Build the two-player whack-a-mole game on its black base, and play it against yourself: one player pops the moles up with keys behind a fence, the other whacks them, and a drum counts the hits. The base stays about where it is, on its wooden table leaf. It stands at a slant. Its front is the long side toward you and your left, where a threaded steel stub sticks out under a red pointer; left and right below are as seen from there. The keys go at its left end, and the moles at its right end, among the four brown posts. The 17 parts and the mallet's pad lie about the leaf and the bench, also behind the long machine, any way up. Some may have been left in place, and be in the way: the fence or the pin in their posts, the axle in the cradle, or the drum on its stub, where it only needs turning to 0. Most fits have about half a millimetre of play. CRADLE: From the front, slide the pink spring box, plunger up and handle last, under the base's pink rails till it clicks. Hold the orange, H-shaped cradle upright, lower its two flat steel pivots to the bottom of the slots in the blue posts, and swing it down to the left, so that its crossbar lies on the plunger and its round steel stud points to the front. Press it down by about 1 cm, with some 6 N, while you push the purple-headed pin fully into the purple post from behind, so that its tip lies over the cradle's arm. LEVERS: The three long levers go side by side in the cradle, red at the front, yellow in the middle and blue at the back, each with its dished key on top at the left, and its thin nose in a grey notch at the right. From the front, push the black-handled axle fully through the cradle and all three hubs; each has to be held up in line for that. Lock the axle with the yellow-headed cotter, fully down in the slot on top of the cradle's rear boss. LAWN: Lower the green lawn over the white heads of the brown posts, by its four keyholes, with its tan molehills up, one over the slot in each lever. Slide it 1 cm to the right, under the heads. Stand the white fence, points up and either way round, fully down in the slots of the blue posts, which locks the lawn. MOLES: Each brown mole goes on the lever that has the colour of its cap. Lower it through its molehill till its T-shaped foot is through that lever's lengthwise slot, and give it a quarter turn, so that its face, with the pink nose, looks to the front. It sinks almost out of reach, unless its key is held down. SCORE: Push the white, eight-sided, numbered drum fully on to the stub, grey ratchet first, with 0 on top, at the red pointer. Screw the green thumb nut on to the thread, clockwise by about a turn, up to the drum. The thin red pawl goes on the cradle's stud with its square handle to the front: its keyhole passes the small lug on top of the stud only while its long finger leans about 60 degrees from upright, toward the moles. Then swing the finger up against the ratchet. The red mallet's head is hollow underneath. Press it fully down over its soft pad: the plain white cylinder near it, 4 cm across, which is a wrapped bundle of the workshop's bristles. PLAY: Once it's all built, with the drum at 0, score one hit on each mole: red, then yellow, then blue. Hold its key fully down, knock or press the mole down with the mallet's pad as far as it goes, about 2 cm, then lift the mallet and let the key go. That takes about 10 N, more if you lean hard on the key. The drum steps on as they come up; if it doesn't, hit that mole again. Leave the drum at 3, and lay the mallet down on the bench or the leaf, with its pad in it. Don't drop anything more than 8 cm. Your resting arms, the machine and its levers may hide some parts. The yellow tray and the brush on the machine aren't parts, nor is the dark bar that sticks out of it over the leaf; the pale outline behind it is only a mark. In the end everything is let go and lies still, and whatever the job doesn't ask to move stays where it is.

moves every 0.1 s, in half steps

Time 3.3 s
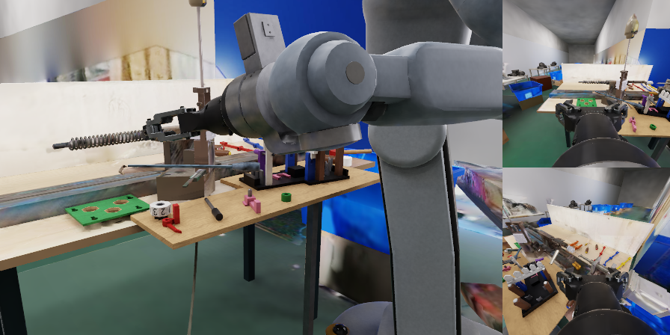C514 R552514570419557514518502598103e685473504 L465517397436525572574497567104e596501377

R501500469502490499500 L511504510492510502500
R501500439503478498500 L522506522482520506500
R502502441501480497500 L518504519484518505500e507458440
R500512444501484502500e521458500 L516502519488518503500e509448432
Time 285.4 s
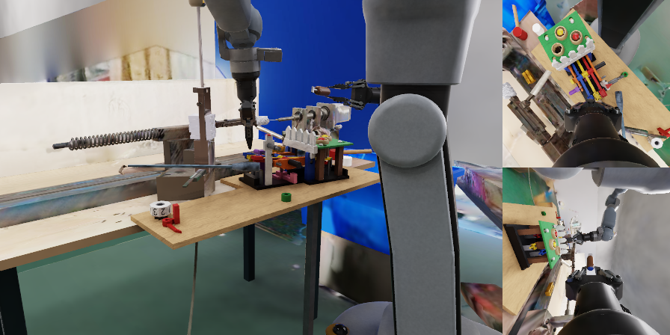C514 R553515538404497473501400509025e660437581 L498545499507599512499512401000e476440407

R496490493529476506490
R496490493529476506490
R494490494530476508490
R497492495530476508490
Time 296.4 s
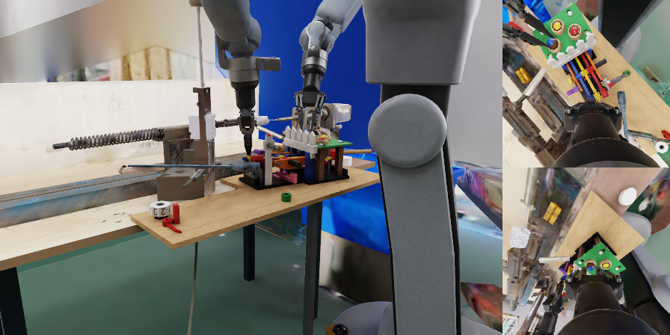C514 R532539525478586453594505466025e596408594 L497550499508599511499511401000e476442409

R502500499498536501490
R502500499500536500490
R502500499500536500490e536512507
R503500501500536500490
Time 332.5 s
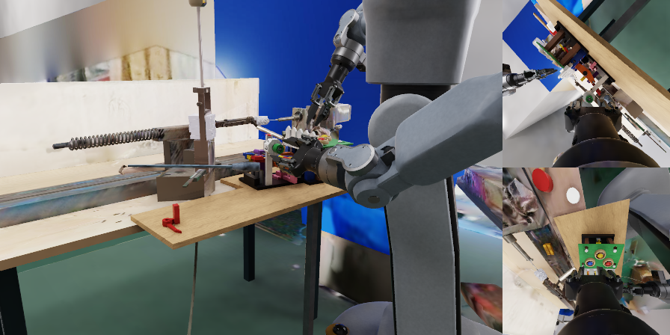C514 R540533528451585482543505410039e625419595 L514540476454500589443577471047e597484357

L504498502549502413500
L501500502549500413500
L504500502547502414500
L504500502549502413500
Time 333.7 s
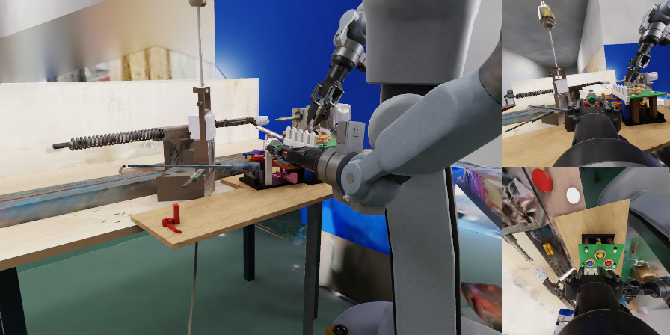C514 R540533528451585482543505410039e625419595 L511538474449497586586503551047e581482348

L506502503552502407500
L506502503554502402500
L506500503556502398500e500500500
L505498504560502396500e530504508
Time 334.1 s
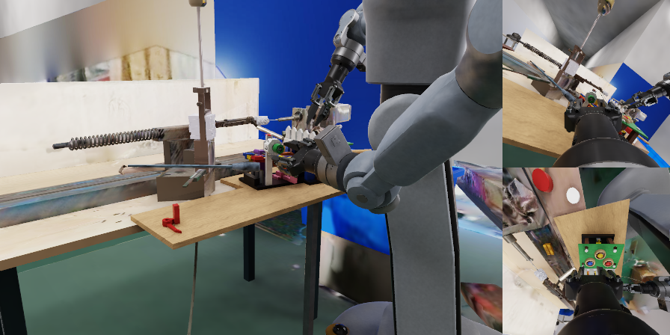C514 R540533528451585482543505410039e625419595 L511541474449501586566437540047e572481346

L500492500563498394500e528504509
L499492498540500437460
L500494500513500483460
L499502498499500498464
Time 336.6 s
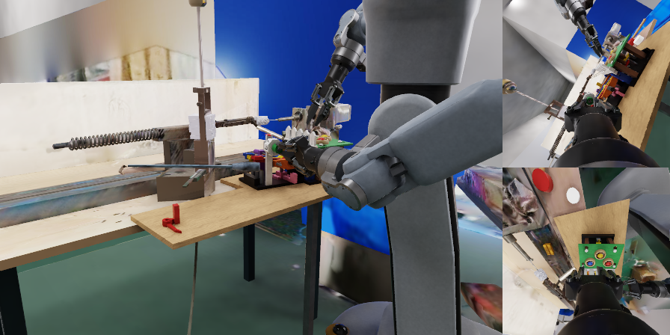C514 R540533528451585482543505410039e625419595 L514538477454497589536590522022e607487366

L492500498468496560490e475496473
L494498497466498561490
L494498497466498561490
L491498496467498563490
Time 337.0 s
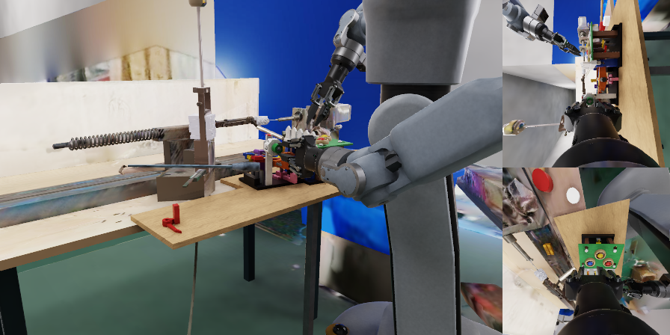C514 R540533528451585482543505410039e625419595 L515539477455499589492600497022e604486363

L491498496469498562490
L492496498469498562490
L492496498466498561490
L494494497467498563490
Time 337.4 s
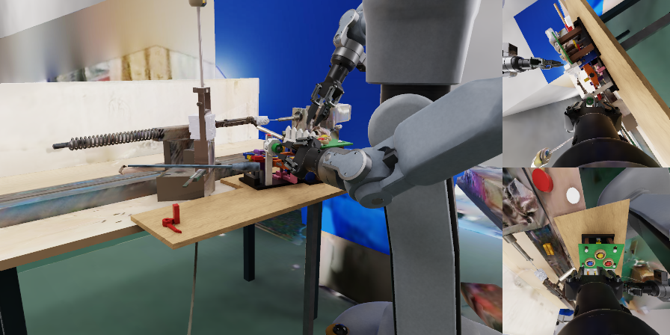C514 R540533528451585482543505410039e625419595 L515541478455500589449582474022e604486363

L492494498469498562490
L492494498469498562490e494500497
L492492498469498562490e500500500
L490488499469500562480
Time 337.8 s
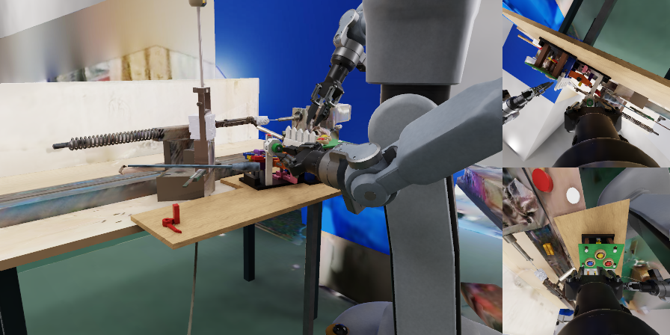C514 R540533528451585482543505410039e625419595 L515543477455503589420543459020e604486363

L490486499483498538481
L490482499498498513482
L491480501505498504484
L489478502505498504488
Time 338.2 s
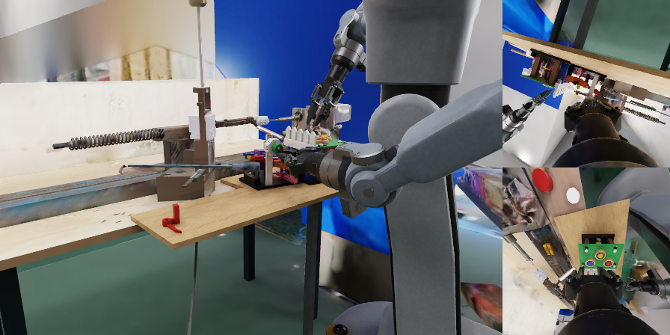C514 R540533528451585482543505410039e625419595 L515544477455505589417534456012e605486364

L488478503505498504489
L488476503505498504489
L488476503505498504489
L488478503505498504490
L488478503506498506490
L488476503506498506490
L488478503505498504490
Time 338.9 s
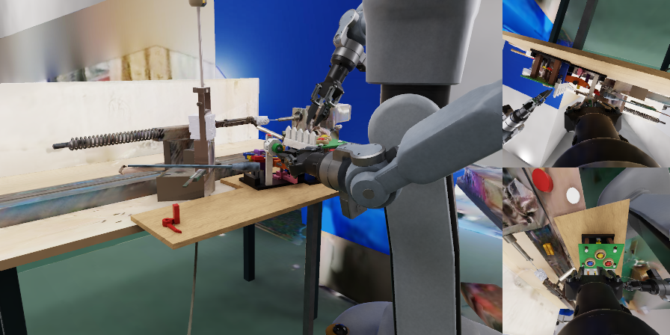C514 R540533528451585482543505410039e626419595 L515544477455504589416533456012e605486364

L488478503505498504490
L488476503505498504490
R516502504489508493500 L488476503505498504490
R536502509477516484500 L488476503505498504490
R549508516475524480489 L488476503505498504490
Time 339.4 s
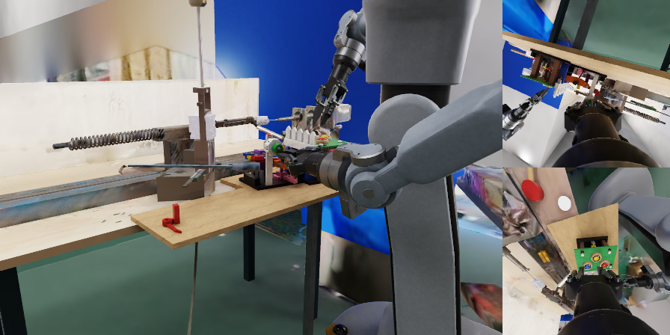C514 R546534529457587476536492407037e637423592 L515544477455504589416533456012e605486364

R555512514477526484489 L488476503505498504490
R561518506477526484492 L489478502
R561522501475528485500 L489478502
R559524502475526485500 L489478502
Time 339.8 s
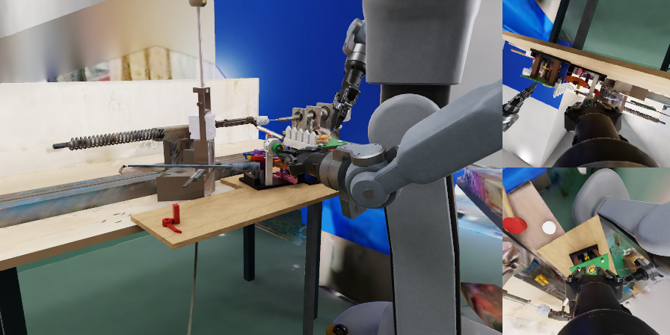C514 R559538528462587467518472406029e663438578 L515544477455504589416534456012e605486364

R564530502477528484500e564500447 L489478502
R562534503478528485500e542476464 L489478502
R565536497475526485500 L489478502
R563536498474526483500 L489478502
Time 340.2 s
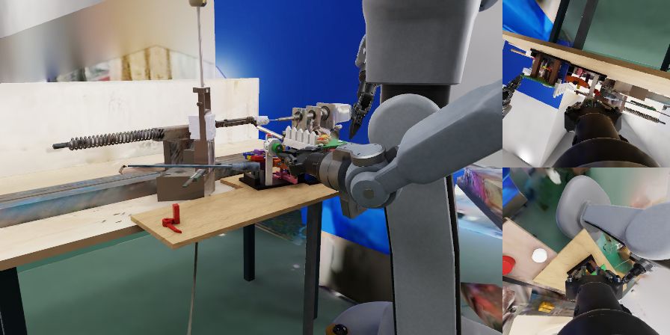C514 R573545527465584459497455411029e673437570 L515544477455504589416534456012e605486364

R559536498475526485500e513472490 L490478503
R559538494475524485500e494464510 L490478503
R562542492474520483500 L489478502
R540528497484514488500 L489478502
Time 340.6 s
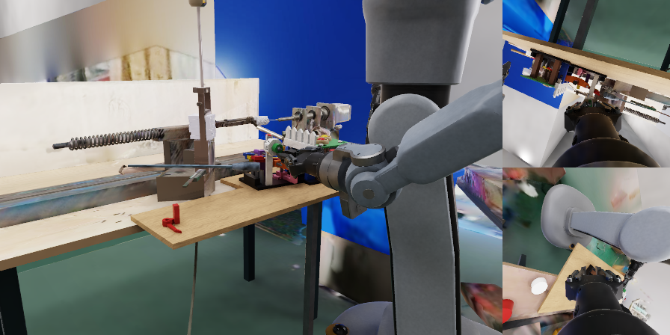C514 R584551524466579450479441422029e673432570 L515544477455504589416534456012e605486364

R535526496488510488500 L489478502
R530522487487508489500e470482532 L489478502
R531526489488508491500e462480538 L489478502
R529522490490506492500 L490478503
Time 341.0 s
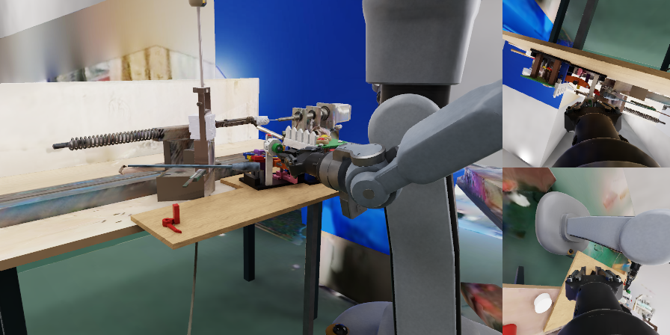C514 R589556521467577445471436429029e669430574 L515544477455504589416534456012e605486364

R524516493492504493500 L490478503
R515512494493502495500 L489478502
R511512496495504496500 L489478502
R510510494 L489478502
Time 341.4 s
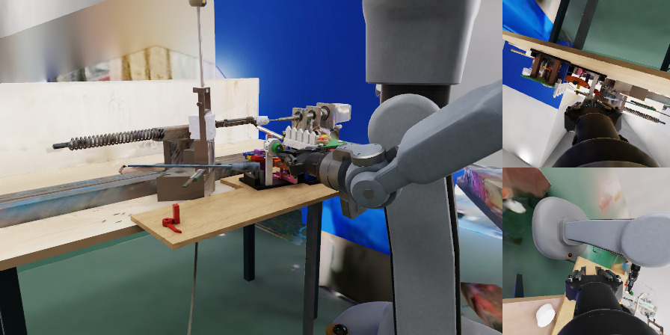C514 R592558520469575442467434432029e666430577 L515544477455504589416534456012e605486364

R510510494496502498500e476496519 L489478502
R509510495495502496500e470496524 L490478503
R513512495495502496500 L490480503
R510508494 L490480503
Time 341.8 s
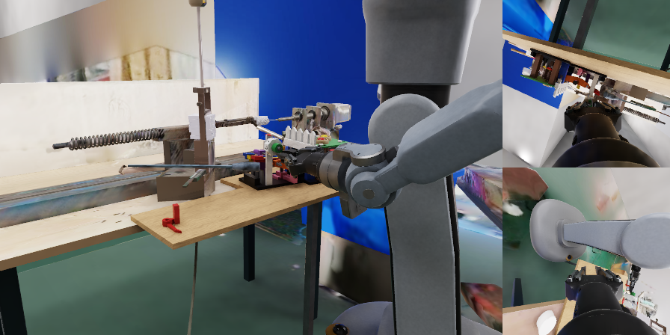C514 R594560518469574441465433435029e662430580 L515544477455504589417534456012e605486364

R506504499 L490480503
L490480503
L492484502
L494490501
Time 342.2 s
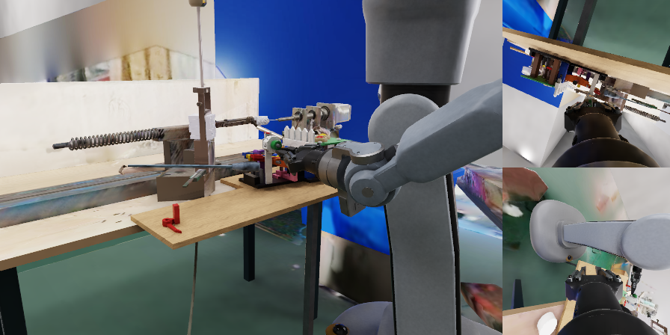C514 R594560518469574441465433435029e662430580 L515543477455503589416533457011e605486364

L496494500
L497496499
hold
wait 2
L499502498500500500514
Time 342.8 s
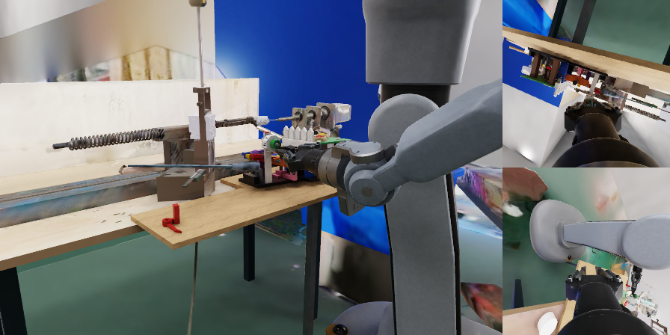C514 R594560518469574441465433435029e662430580 L514542477455502589416533457011e605486364

L500506496
L501510495500500500496
L506520494497502499491
L511524496496502498491
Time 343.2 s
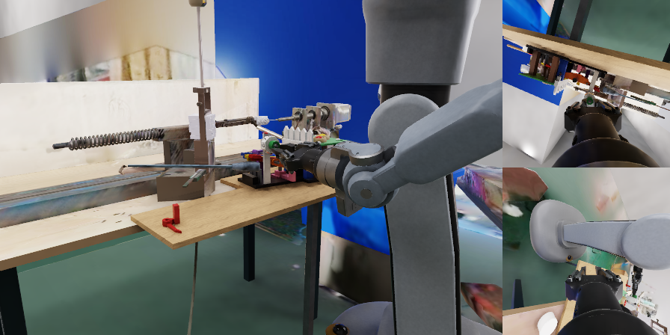C514 R594560518469574441465433435029e662430580 L513541476454500589416532456021e604486364

L511524496496502498491
L511524496
L511526496
L510524497497502495521
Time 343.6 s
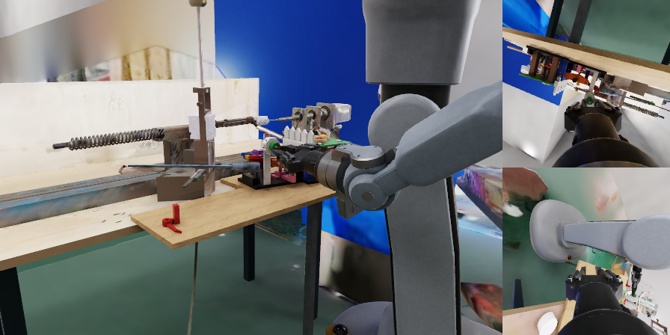C514 R594560518469574441465433435029e662430580 L513542476454499589416532456023e604487364

L511522498497502495521
L512522500495502496515
L522538499493504492500
L521540497493504492500
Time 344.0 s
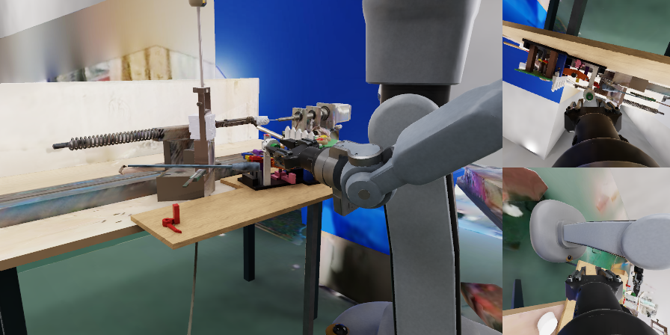C514 R594560518469574441465433435029e662430580 L512539476453496588416531456040e604487364

L521542497492504491500
L521544497492504491500
L524542498492504491500
L522542499492504491500
L521542497492504491500
L523542496492504491500
L523542496493504492500
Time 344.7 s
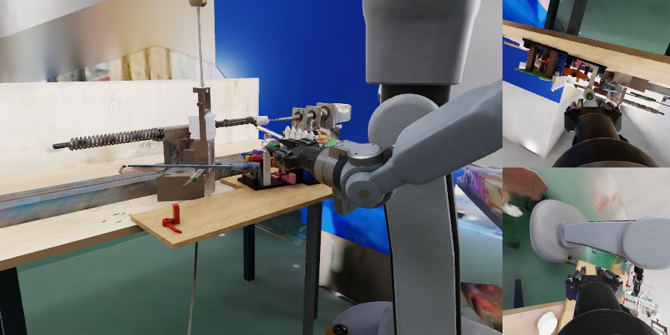C514 R594560518469574441465433435029e662430580 L512538476453496588416531456040e604487364

L524542498493504492500
L522544499492504491500
L522544499492504491500
L522544499492504491500
L522542499492504491500
L522542499492504491500
L524542498492504491500
L524542498492504491500
L522542499492504491500
L523544496492504491500
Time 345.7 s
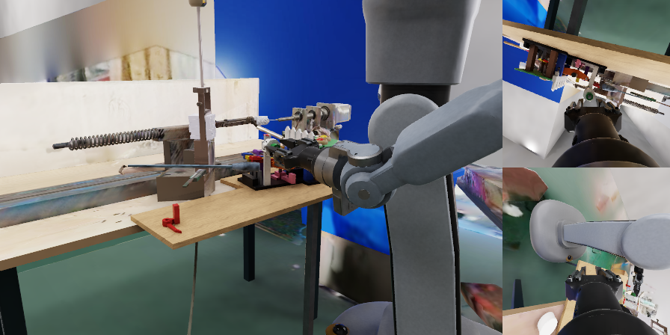C514 R594560518469574441465433435029e662430580 L512539476453496588416531456040e604487364

L500500500500500500500
hold
L510518501
L521540500493504492500
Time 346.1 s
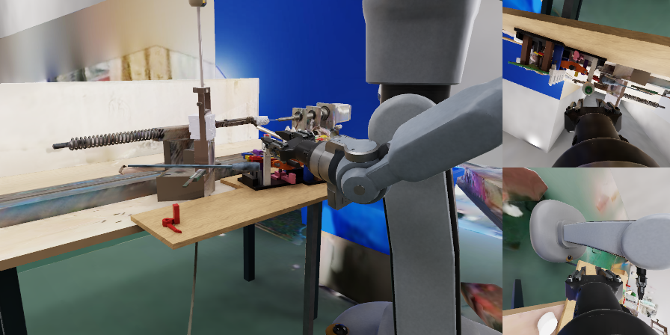C514 R594560518469574441465433435029e662430580 L509533476452492587415529456040e604488365

L521542500492504491500
L521542500492504491500
L520542498492504491500
L527544487492504491500
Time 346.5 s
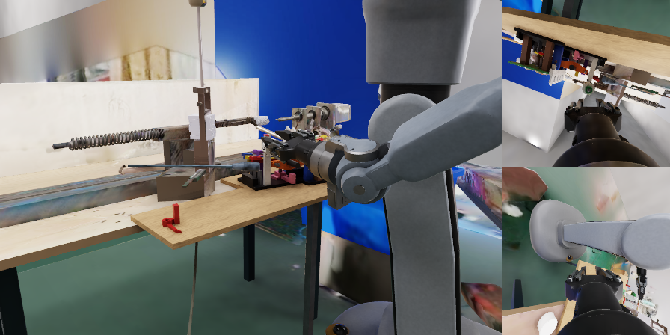C514 R594560518469574441465433435029e662430580 L509533476452492587415529456040e604487365

L534546478492504491500
L532546484492504491500
L530546485492504491500e520490507
L531546482493504492500e524490509
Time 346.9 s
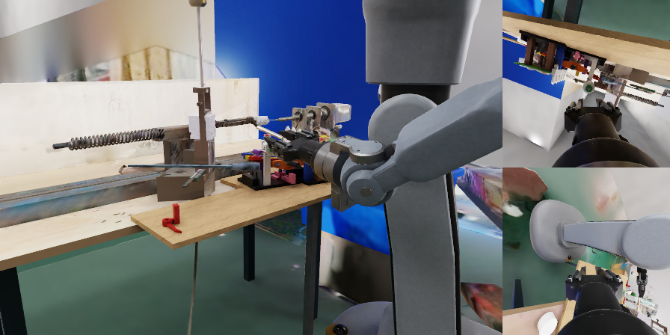C514 R594560518469574441465433435029e662430580 L511533473452491588415529457040e606486364

L530548480492502491500
L525548488491502489500
L526544489492504491500
L527542487492504491500
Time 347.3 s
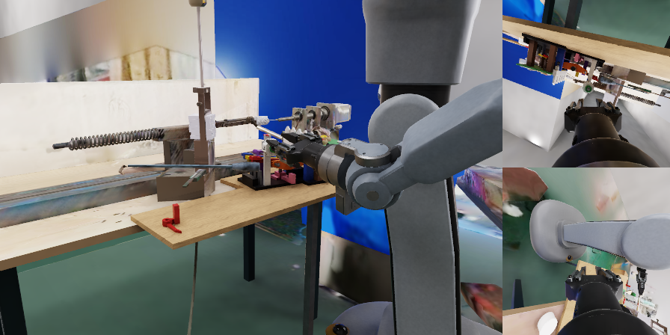C514 R594560518469574441465433435029e662430580 L512534471452492587415529456040e608485365

L530544485492504491500e517490506
L530544485492504491500e519492510
L526544489494502490500
L524546493494504490500
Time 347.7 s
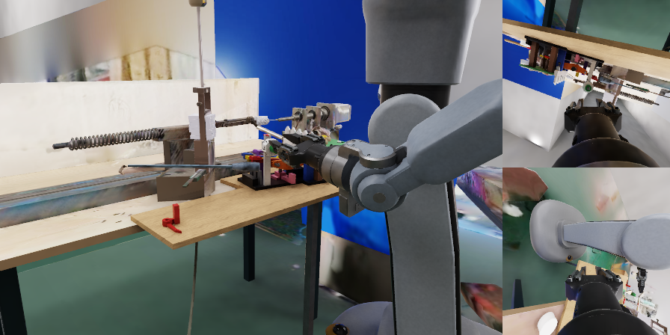C514 R594560518469574441465433435029e662430580 L513534469452492587415529456040e610484366

L523544496494504490500
L522542499492504491500
L522540499492504491500
L521540497494504490500
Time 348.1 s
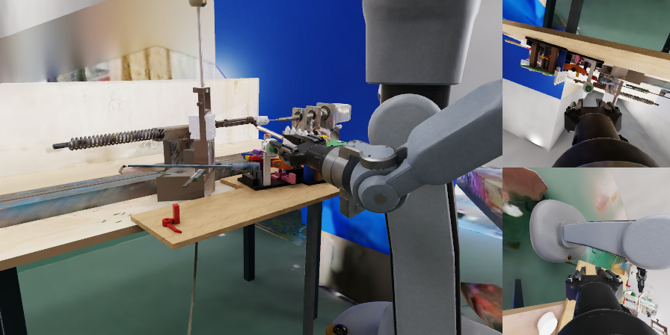C514 R594560518469574441465433435029e662430580 L513534468452492587415529456040e610484366

L521540497494504490500
L522542499492504491500
L522542499492504491500
L521542497494504490500
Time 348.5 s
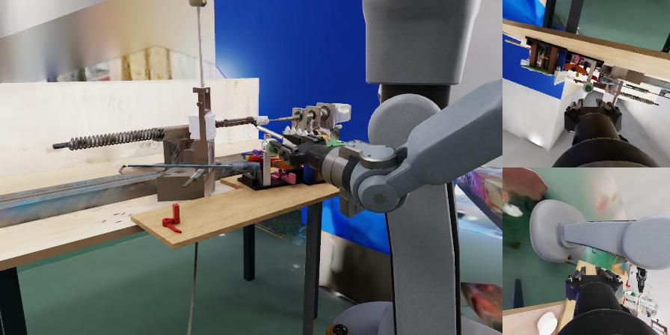C514 R594560518469574441465433435029e662430580 L513534468452492587415529456040e610484366

L521542497494504490500
L522542499492504491500
L522542499492504491500
L520542498492504491500
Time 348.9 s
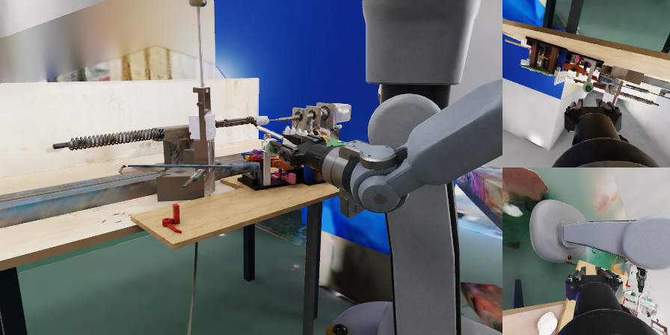C514 R594560518469574441465433435029e662430580 L513534468452492587415529456040e610484366

L500500500500500500500
hold
L508518502
L519538501495504491500
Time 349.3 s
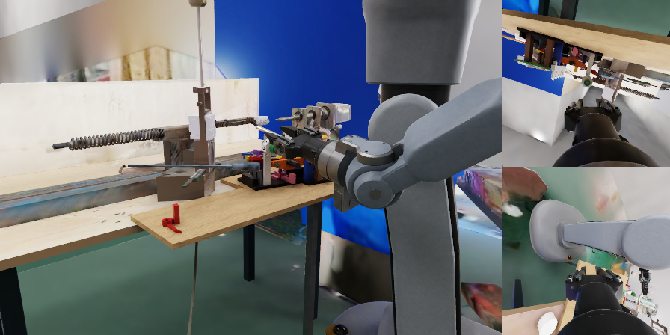C514 R594560518469574441465433435029e662430580 L511529469451487586414526455040e609484366

L519540501494504490500
L519542501492504491500
L521542500492504491500
L520540498494504490500
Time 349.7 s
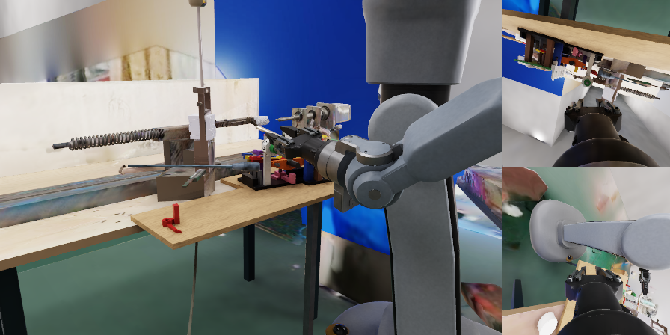C514 R594560518469574441465433435029e662430580 L511529469451487586414526456040e609484366

L518540499494502490500
L521540500492504491500
L521540500492504491500
L521540500494504490500
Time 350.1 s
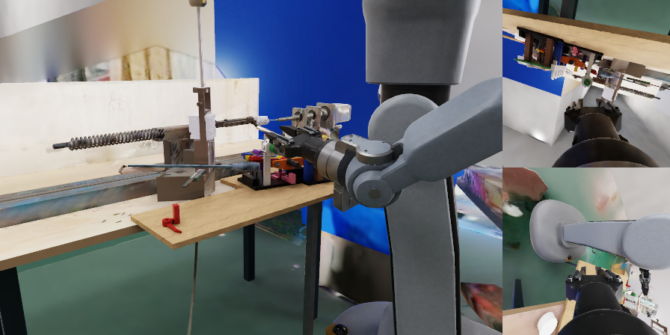C514 R594560518469574441465433435029e662430580 L511529469451487586414526455040e610484366

L521542500494504490500
L521542500492504491500
L521542500492504491500
L521542500494504490500
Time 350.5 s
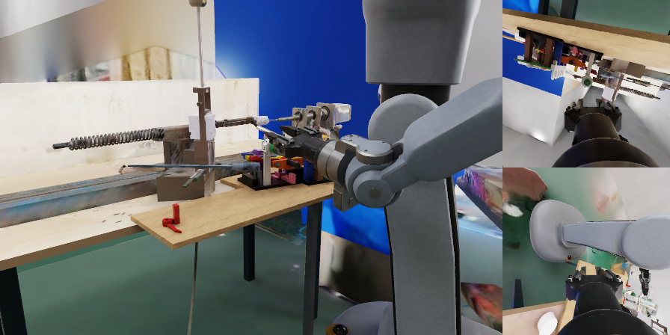C514 R594560518469574441465433435029e662430580 L511529469451487586414526455040e610484366

L521542500494504490500
L521542500494504490500
L521542500492504491500
L521542500492504491500
L521542500494504490500
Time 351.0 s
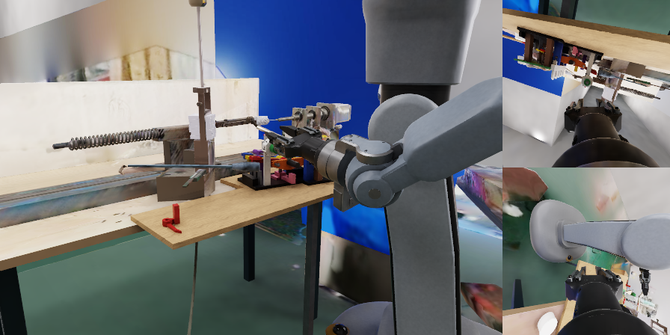C514 R594560518469574441465433435029e662430580 L511529469451487586414526455040e610484366

L521542500494504490500
L521542500492504491500
L521542500492504491500
L521542500494504490500
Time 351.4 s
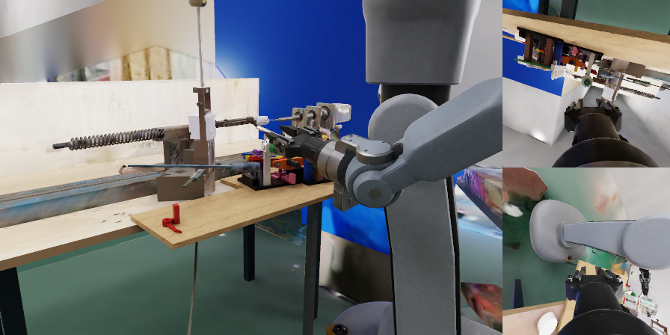C514 R594560518469574441465433435029e662430580 L511529469451487586414526455040e610484366

L521542500494504490500
L521542500494504490500
L521542500492504491500
L521544500492504491500
L521542500494504490500
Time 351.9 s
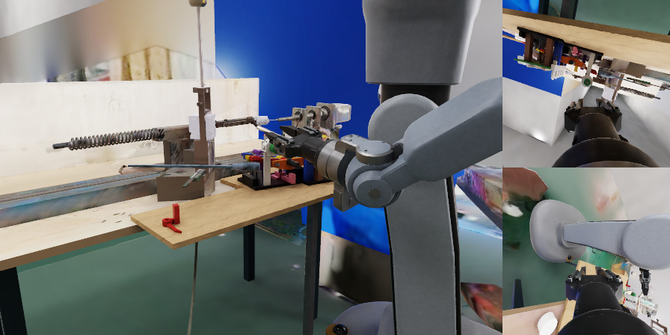C514 R594560518469574441465433435029e662430580 L511529469451487586414526455040e610484366

L521542500494504490500
L521542500492504491500
L521544500492504491500
L521542500494504490500
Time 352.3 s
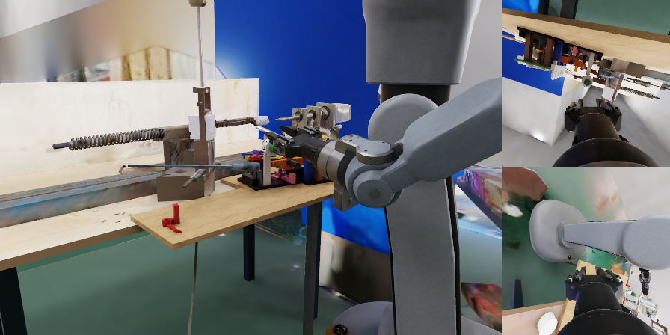C514 R594560518469574441465433435029e662430580 L511529469451487586414526455040e610484366

L521542500494504490500
L521542500494504490500
L521542500492504491500
L520544498492504491500e500496496
L512544493493502488500e495496491
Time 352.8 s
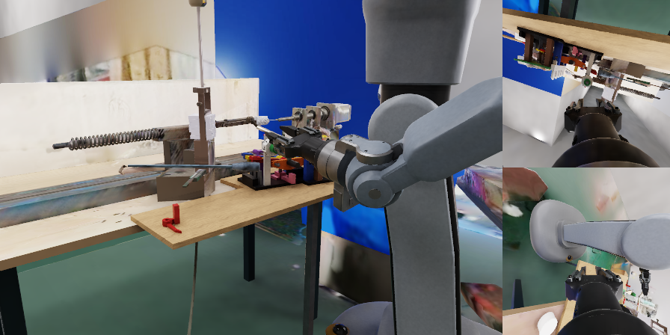C514 R594560518469574441465433435029e662430580 L510529468451487586415526455040e609484366

L502542483495500487500e490494483
L493544476495500484500e483492475
L484546468494498482500e477488469
L475548461493496481500e472486463
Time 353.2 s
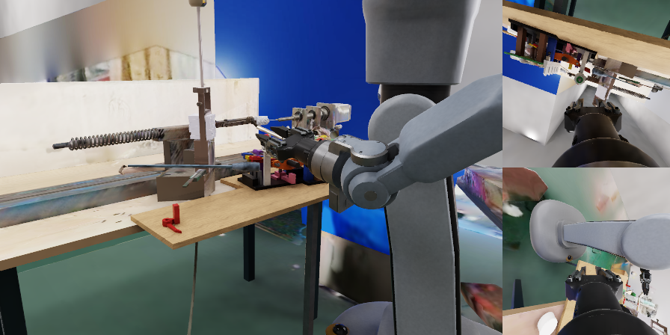C514 R594560518469574441465433435029e662430580 L504529463447488584418532452040e605483361

L467548455494494478500e464482458
L461550449493494476500e459480454
L454550446492494475500e454476453
L450550441494492474500e446472451
